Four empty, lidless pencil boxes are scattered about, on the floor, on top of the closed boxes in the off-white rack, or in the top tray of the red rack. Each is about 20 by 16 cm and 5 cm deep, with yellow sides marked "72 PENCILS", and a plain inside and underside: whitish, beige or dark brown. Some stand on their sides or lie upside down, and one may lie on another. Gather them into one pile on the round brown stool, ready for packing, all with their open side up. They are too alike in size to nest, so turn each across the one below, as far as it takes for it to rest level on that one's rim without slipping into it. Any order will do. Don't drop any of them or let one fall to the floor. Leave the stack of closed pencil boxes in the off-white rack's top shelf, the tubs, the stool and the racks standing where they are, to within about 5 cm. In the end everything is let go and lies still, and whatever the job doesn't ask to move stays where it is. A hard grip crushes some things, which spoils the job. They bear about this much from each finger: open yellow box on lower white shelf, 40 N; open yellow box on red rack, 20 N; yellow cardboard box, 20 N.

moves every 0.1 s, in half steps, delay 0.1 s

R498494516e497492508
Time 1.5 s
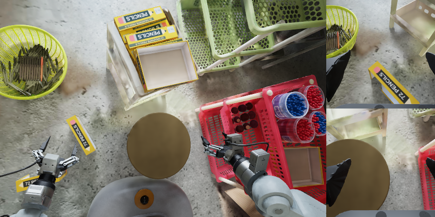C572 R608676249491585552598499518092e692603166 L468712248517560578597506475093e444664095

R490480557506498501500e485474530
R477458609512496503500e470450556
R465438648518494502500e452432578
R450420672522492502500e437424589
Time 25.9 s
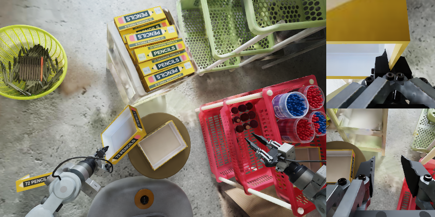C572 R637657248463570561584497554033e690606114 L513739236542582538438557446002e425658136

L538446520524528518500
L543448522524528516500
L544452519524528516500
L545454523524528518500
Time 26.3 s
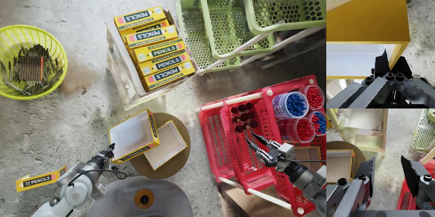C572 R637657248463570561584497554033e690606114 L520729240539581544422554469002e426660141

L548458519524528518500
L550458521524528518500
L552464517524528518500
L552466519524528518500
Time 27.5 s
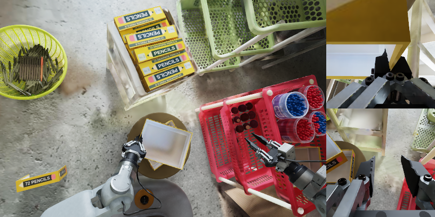C572 R637657248463570561584497554033e690606114 L547712250536571561409513539002e438671166

L539508508518522518500e507482548
L531522507514518515500e501472546
L513520505507510509500
L502522504
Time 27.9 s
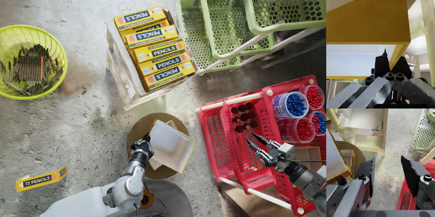C572 R637657248463570561584497554033e690606114 L554713252537568564415497553002e440669174

L502522504e494482515
L500526500e494478517
L498520502502502502500
L498518502
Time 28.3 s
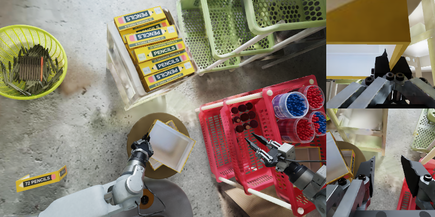C572 R637657248463570561584497554033e690606114 L555717252537567564416496553002e439666176

L498516500
L498518500e499488514
L500518500e500486516
L498514502
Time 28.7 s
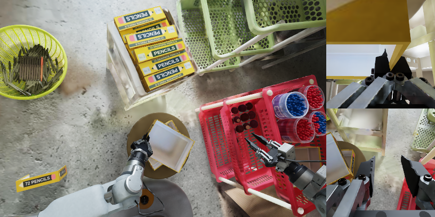C572 R637657248463570561584497554033e690606114 L555720252538567564416496554002e439665177

L498508502
L498502504
hold
hold
L500500502500500502524
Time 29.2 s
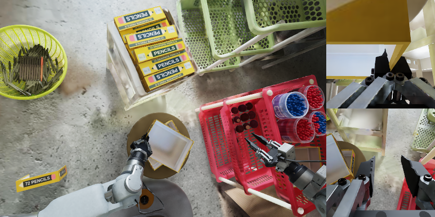C572 R637657248463570561584497554033e690606114 L555721252538567564416496554002e439664177

L500500502500500502524
L502500500500500500520
L500502500500500500507
hold
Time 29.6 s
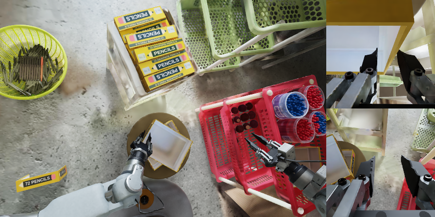C572 R637657248463570561584497554033e690606114 L555721252537567564416495554025e439664178

hold
hold
hold
L495482492500500500516
L492462485500500500516
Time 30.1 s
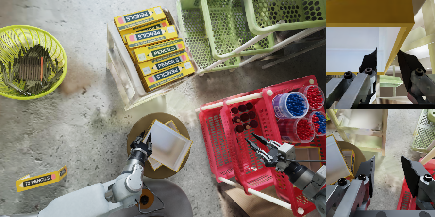C572 R637657248463570561584497554033e690606114 L554721252537567564416495554027e438664178

L490430477500500500540
L487412471502500500533
L492426479504502498531e478458504
L496454484502502498517e483462508
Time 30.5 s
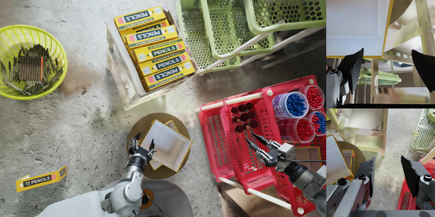C572 R637657248463570561584497554033e690606114 L551709248536568564415495553065e436660177

L497480492500500500509
L502490496
L502498498
L504498498
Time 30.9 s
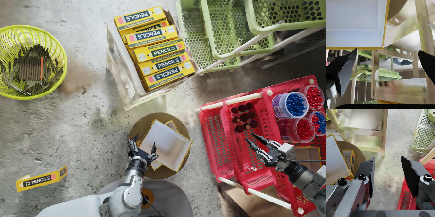C572 R637657248463570561584497554033e690606114 L550705246536568564415495553078e434656178

L504498498
L504498500
L502498500
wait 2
L488502503496496498500
L478502504492492497500
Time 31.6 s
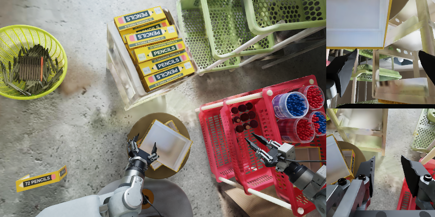C572 R637657248463570561584497554033e690606114 L551705246537568564415496553078e434656178

L451504513485482494500
L434510519481476490500
L424514520479472490500
L425518512479472490500
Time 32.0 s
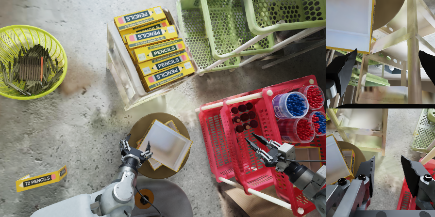C572 R637657248463570561584497554033e690606114 L542707247533573559410507542078e430652173

L424522504481472492500
L424526500481470492500
L427526494481470494500
L427526492481472494500
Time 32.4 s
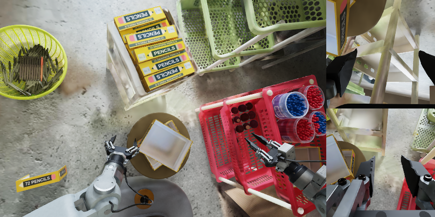C572 R637657248463570561584497554033e690606114 L528711247527580554404518521078e425647166

L430526487483472494500
L428526487485472496500
L432526481485472496500
L430526481485472496500
